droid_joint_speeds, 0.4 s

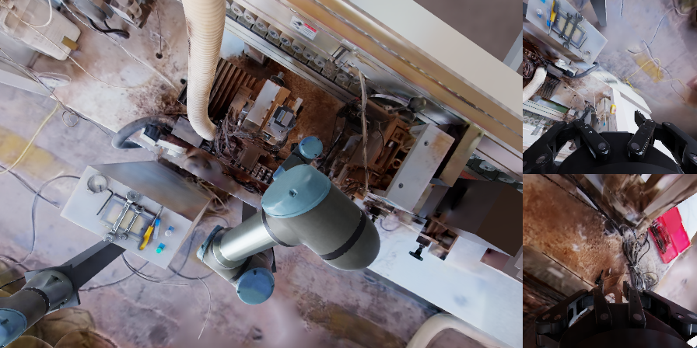R joints 40 -48 130 -166 -98 220, 332 -619 198, -19 0 -98, -98 -3 19, 43. L joints 73 -126 113 -104 -82 -14, 373 445 784, 46 3 -89, -1 100 3, 88. Camera 397 -401 1280, -9 -6 -99, -14 -99 7

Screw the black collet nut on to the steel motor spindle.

[-0.05, 0.72, -0.14, -0.72, 0.16, 0.56, 0.52, 0.00, 0.00, 0.00, 0.00, 0.00, 0.00, 0.00]
